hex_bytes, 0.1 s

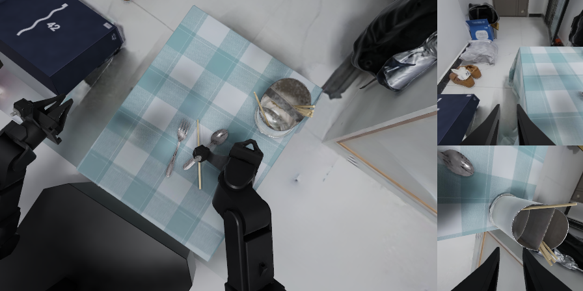R 74 751 62, 30 75 58, 24 -65 72, 26. L -363 762 174, 51 37 78, 84 0 -55, 19. Camera 936, 0 100 9, 100 0 0

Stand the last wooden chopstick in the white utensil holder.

83E6F27958228879E7BE1800800800800800800CDF
